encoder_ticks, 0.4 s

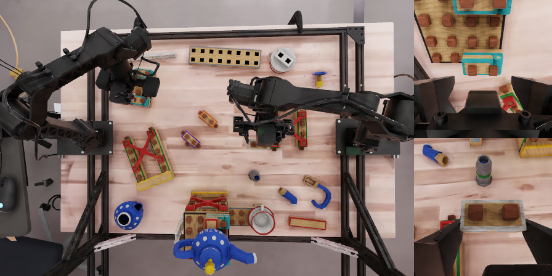R joints -16 111 80 -68 -37 -105, -10 -118 101, -62 4 -78, 7 100 0, 63. L joints 49 97 65 -75 11 150, 146 289 87, -35 6 -94, -17 -99 0, 75. Camera -2 8 850, 0 5 -100, 0 -100 -5
1866,3315,2961,1272,1625,849,63,2602,3156,2783,1194,2169,3758,75

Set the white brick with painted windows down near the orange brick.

1719,3429,3081,1355,1609,991,49,2602,3156,2783,1194,2169,3758,76
